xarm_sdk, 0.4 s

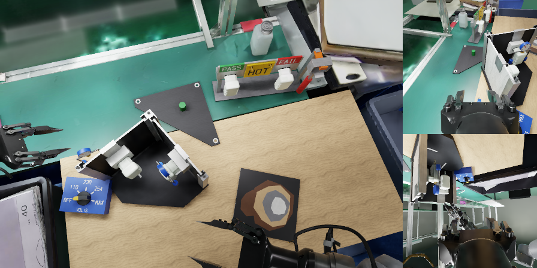R 314 111 268, 0 97 -26, -100 0 0, 59. L 445 477 181, 48 -50 -72, -73 -68 -3, 51. Camera 363 114 768, 28 7 -96, 23 -97 0
right.set_servo_cartesian([314.0, 110.8, 268.1, -179.5, 75.0, -89.5])
right.set_gripper_position(572)
left.set_servo_cartesian([445.3, 477.1, 180.6, -178.0, -44.0, -48.7])
left.set_gripper_position(493)

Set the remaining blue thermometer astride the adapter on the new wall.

right.set_servo_cartesian([314.3, 110.8, 268.3, -179.5, 75.0, -89.5])
right.set_gripper_position(578)
left.set_servo_cartesian([421.9, 492.4, 118.1, -180.2, -44.8, -49.5])
left.set_gripper_position(499)
